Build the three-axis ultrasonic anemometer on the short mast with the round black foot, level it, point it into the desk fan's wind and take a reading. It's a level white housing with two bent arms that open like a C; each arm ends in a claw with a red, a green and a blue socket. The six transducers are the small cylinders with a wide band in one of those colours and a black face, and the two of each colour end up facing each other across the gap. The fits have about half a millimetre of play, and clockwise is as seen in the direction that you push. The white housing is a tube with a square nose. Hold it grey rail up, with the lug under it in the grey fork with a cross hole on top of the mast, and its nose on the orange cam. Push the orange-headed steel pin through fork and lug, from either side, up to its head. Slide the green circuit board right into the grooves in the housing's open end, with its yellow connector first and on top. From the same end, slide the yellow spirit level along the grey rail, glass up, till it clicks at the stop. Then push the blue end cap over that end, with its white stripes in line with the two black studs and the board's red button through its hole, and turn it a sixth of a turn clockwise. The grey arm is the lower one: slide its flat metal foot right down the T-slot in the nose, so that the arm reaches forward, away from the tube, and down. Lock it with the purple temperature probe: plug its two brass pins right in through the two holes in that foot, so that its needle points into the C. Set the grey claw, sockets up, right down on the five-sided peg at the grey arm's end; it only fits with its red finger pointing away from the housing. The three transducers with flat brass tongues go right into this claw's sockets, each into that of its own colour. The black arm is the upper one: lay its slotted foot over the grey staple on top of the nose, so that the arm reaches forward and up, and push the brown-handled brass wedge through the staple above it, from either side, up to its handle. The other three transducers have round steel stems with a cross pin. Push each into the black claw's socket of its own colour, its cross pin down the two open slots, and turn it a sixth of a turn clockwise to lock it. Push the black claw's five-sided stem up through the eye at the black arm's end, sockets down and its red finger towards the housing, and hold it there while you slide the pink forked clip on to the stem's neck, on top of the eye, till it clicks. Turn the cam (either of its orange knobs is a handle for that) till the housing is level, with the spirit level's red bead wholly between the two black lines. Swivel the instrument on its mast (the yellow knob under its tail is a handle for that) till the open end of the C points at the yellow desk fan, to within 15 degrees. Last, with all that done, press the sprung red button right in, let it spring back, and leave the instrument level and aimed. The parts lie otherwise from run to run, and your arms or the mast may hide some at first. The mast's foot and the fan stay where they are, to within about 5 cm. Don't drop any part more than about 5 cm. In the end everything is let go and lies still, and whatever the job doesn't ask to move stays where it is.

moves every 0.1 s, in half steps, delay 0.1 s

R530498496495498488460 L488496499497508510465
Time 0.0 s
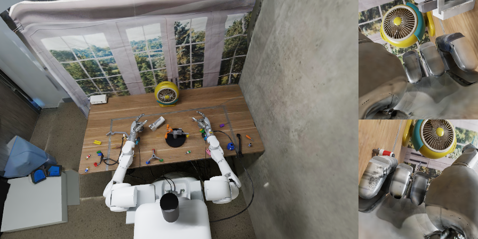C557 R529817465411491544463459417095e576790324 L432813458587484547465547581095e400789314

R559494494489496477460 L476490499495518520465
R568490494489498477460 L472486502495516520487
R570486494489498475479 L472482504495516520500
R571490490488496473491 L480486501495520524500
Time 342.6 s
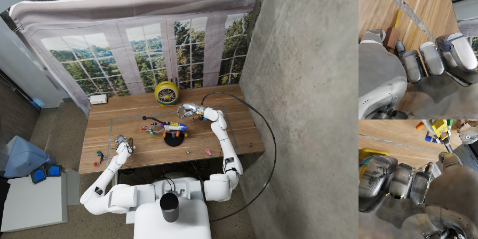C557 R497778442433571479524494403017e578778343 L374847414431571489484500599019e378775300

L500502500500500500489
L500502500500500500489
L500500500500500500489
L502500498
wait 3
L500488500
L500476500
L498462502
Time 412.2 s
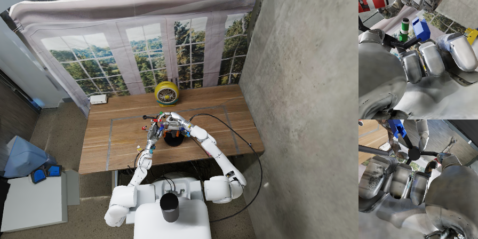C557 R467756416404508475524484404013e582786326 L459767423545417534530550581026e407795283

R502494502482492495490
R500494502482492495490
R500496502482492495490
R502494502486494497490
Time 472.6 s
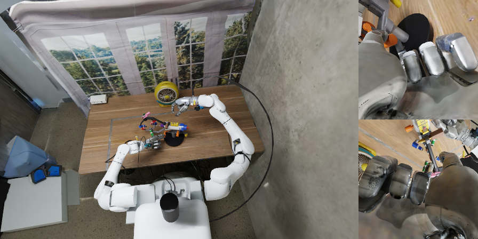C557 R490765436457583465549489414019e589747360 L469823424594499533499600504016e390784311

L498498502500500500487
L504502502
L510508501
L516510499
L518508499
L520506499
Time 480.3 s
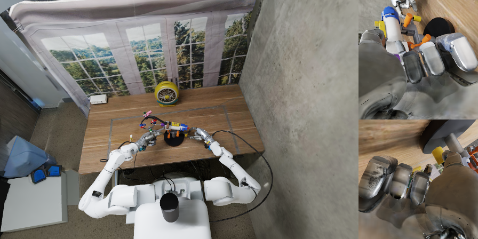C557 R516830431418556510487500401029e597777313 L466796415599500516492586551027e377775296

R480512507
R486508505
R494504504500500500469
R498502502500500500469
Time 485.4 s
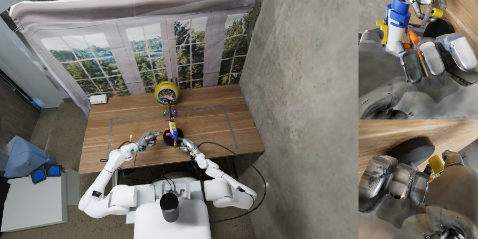C557 R489833409418556511487500401029e593783303 L466796415599500516492586551027e377775296

R546494497
R556492497
R558476496515500489469
R557462493527502482469
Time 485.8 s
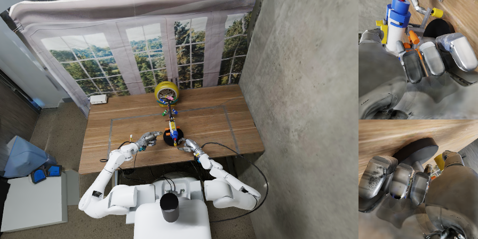C557 R497832408418556511487501401018e597779301 L466796415599500516492586551027e377775296

R549454489533502478493
R543460487531502478500
R537462486531500478500
R533464486531500478500
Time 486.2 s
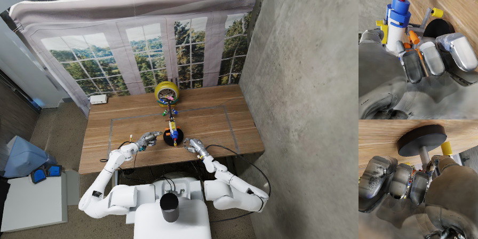C557 R506824406427564526488525404000e603771298 L466796415599500516492586551027e377775296

R529466486533502478500
R523468483531502478500
R517470483531502478500
R513470483531502478500
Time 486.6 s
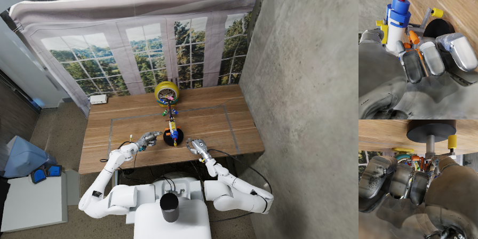C557 R511818403438566542493548413000e607766295 L466796415599500516492586551027e377775296

R507472484531502478500
R503474484531502478500
R499478484531500480500
R493484480529500480500
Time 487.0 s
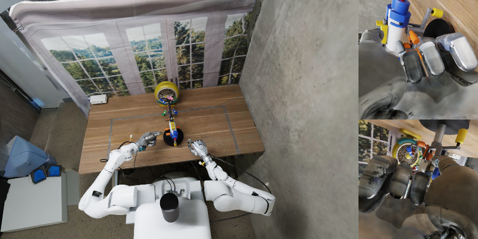C557 R513811401449564558501568427000e608764293 L466796415599500516492586551027e377775296

R491486481531502480500
R487486483531502480500
R483490485529502480500
R483488489529502480500
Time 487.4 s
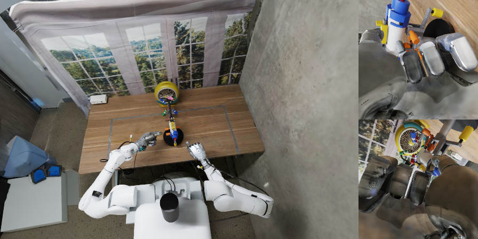C557 R511808397459555572513582444000e606767290 L466796415599500516492586551027e377775296

R479490491529502480500
R476492495531502480500
R472494496531504480500
R470496498531504480500
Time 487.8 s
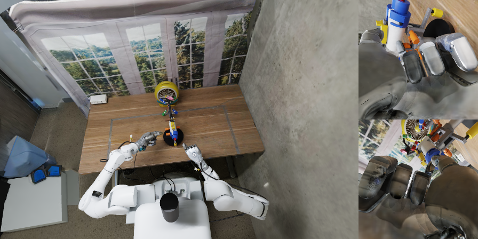C557 R506805395468543584526590464000e601773289 L466796415599500516492586551027e377775296

R468498498531502482500
R468498502529502482500
R464498504531502480500
R461498508531504480500
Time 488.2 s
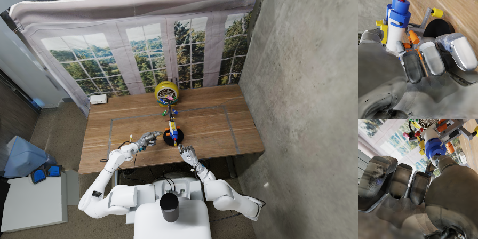C557 R499804394474527593539591485000e594781289 L466796415599500516492586551027e377775296

R463502510529504482500
R467502512525502483500
R473502512519502487500
R487500517510502495500
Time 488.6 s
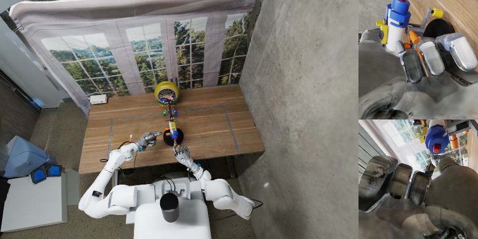C557 R492805395477511597550586502000e587787291 L466796415599500516492586551027e377775296

R495500520
R499498520
R497498518
R497500516
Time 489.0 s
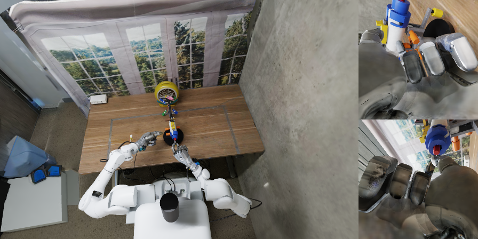C557 R491805398478508597551586504000e585789293 L466796415599500516492586551027e377775296

R497500518
R497500512
R498498506
hold
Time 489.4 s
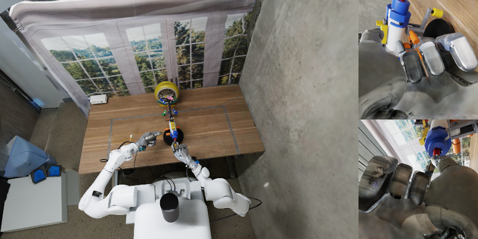C557 R490804400478508597551586504000e584790295 L466796415599500516492586551027e377775296

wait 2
R497500510
R495500516
R495500514
R497500510
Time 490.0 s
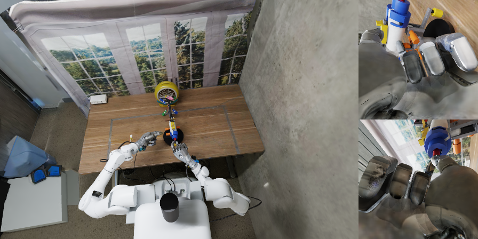C557 R490804402478508597551586504000e584790296 L466796415599500516492586551027e377775296

R497502512
R499502514
R499500512
R499500510
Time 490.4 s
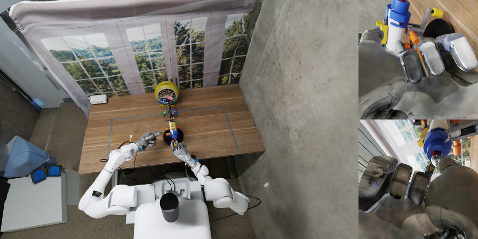C557 R489804404478508597551586504000e583790297 L466796415599500516492586551027e377775296

R499500510
R499500510
R502500508
R502502506
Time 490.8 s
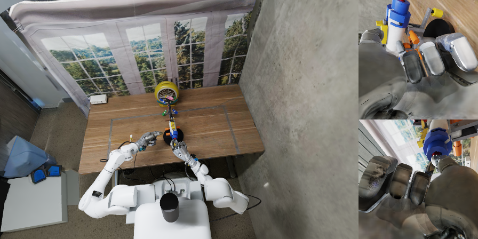C557 R489804405478508597551586505000e582791298 L466796415599500516492586551027e377775296

R504502504
R504502504
R504502504
R504502504
R504502504
R504502504
R504502504
R502502504
R502502504
R504502492
R507502482
R510502465
R511502455
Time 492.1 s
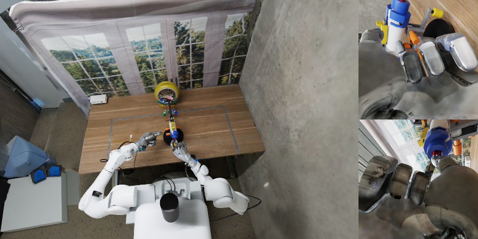C557 R489804403478508597551586504000e583790296 L466796415599500516492586551027e377775296

R509498448498500500514
R507494454498500500514
R506492462500500500511
R506494470
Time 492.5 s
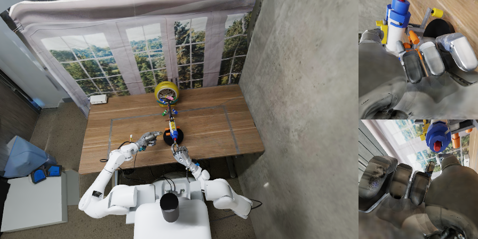C557 R490804395478509597551586503011e586788291 L466796415599500516492586551027e377775296

R508486468500500500520
R508478462500500500520
R506482474502500498511
R505492490
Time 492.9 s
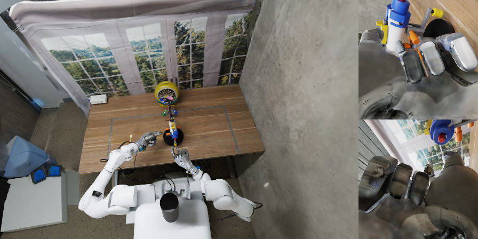C557 R491802389478510597551586503029e589786288 L466796415599500516492586551027e377775296

R506496502
R504496502
R504496502
R504496500
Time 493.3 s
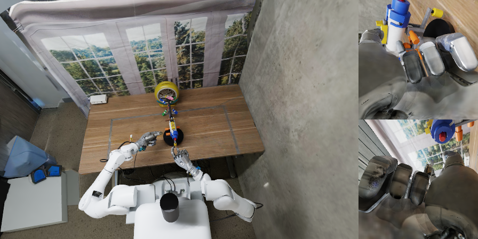C557 R491801388478510597551586503030e589785287 L466796415599500516492586551027e377775296

hold
hold
hold
hold
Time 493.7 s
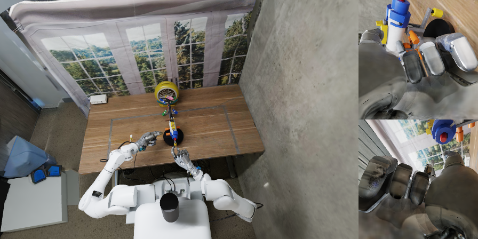C557 R492801388478509597552586503030e589785287 L466796415599500516492586551028e377775296

hold
hold
hold
hold
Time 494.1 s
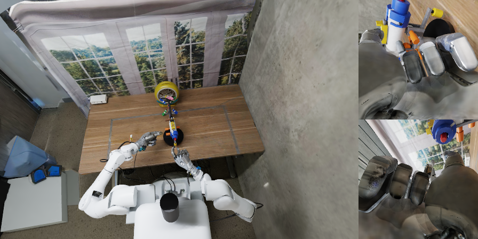C557 R492801388478509597552586503030e589785287 L466796415599500516492586551028e377775296

hold
hold
hold
hold
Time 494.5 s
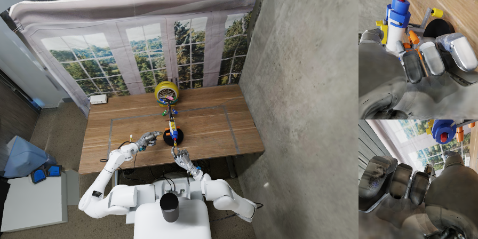C557 R492801388478509597552586503030e589785287 L466796415599500516492586551028e377775296

hold
hold
hold
hold
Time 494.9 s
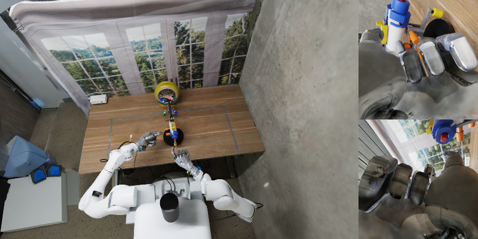C557 R492801388478509597552586503030e589785287 L466796415599500516492586551028e377775296

done
